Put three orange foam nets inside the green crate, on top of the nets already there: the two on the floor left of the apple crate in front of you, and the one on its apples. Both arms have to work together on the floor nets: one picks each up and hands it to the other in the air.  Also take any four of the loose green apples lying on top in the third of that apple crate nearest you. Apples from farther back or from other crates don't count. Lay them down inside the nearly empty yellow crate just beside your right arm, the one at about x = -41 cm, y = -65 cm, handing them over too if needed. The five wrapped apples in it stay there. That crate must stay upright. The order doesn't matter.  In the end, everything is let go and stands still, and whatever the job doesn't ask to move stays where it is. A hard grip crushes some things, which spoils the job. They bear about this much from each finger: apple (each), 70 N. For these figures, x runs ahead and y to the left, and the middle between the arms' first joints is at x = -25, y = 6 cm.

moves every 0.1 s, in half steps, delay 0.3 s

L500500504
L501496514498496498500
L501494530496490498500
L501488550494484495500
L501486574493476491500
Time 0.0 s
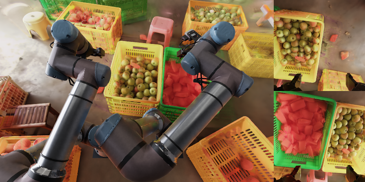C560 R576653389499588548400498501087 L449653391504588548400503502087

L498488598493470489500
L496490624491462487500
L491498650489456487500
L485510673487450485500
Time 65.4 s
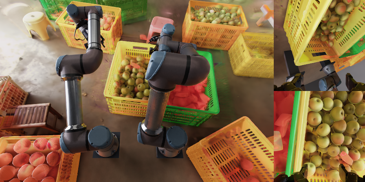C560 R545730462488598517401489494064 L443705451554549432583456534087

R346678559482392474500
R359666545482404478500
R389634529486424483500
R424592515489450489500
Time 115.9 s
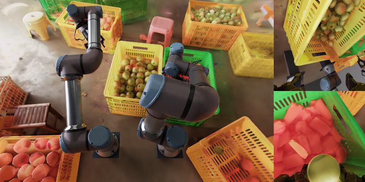C560 R587729395518597486437500423061 L443705451554549432583456534087

R683500395497546506490
R687500371497548508490
R686500347497552508490
R695500314499558508490
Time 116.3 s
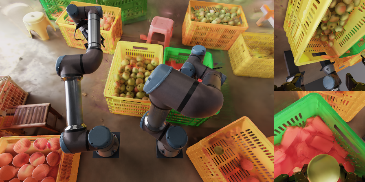C560 R612729384512598482422498437061 L443705451554549432583456534087

R652500346499546506490
R643500327499548508490
R633500312499550508490
R629500287501554508490
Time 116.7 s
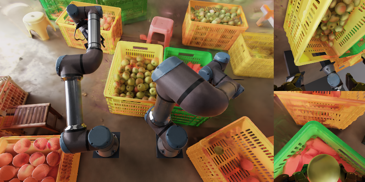C560 R635729366505598479411495455061 L443705451554549432583456534087

R619498268501556508490
R584498317501544506490
R568498320501542506490
R553500324503540506490
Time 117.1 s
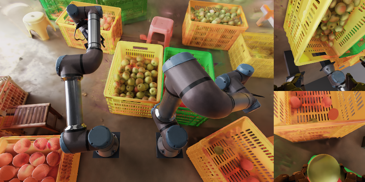C560 R651729344498598479403492475061 L443705451554549432583456534087

R543500321504540504490
R535500327504538504490
R523500344504534504490
R515500371502528504490
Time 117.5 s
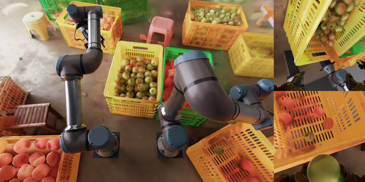C560 R660729322491598481401490493061 L443705451554549432583456534087

R507500406502520502490
R504500440502512502490
R501500466500508502490
R500500484
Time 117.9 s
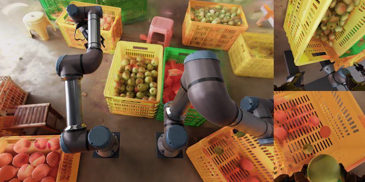C560 R663729304488598483401488506061 L443705451554549432583456534087

R499500492
R498498496
hold
hold
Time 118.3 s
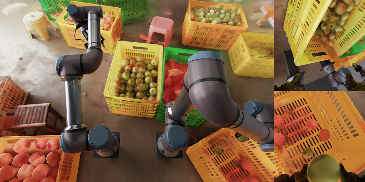C560 R663729300487598484401488509061 L443705451554549432583456534087

R504506496
R519528490502502500490
R540562478502506500490
R564606462502510500490
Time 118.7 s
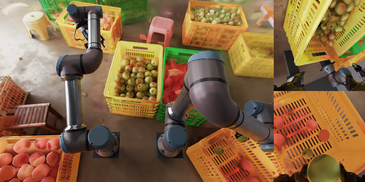C560 R663729299486598484401488510061 L443705451554549432583456534087

R582650446502514500490
R591694432502518500490
R588732420502520500490
R566688438502516500490
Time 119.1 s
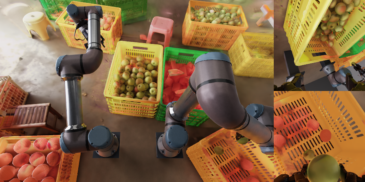C560 R668737296485598485402487512061 L443705451554549432583456534087

R553710433502518500490
R539728433502518500490
R523756430502520500490
R511706445502516500490
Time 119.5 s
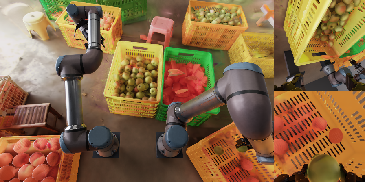C560 R678762287484598486403487520061 L443705451554549432583456534087

R497712449502516500490
R482706454502516502490
R472702459502516502490
R467682467502514502490
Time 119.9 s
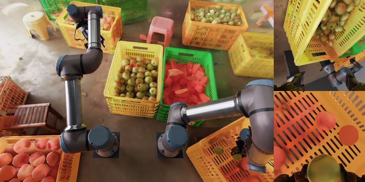C560 R681789279483598488405486527061 L443705451554549432583456534087

R470642477502512500490
R477594486502508500490
R487554493
R492528497
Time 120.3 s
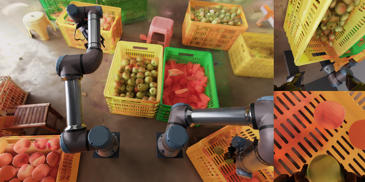C560 R678812274481598490407485533061 L443705451554549432583456534087

R496514500
R498506502
R500504502
hold
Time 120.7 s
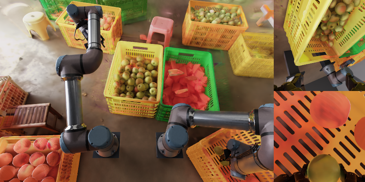C560 R677818273481598491408485535061 L443705451554549432583456534087

R500502502500500500515
R500500502500500500515
R500500500500500500515
R500500500500500500515
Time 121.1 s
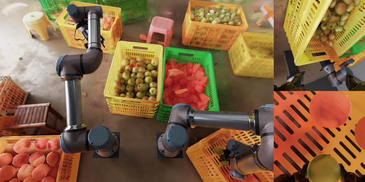C560 R677819274481598491408485535061 L443705451554549432583456534087

R502488502500500500514
R504476502
R508464505
R510454503
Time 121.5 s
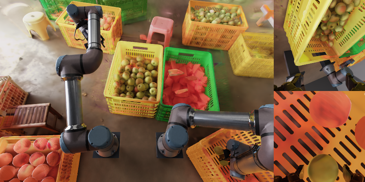C560 R677819274481598491408485535076 L443705451554549432583456534087

R510450503
R508460503
R508466503500500500505
R506472503500500500505
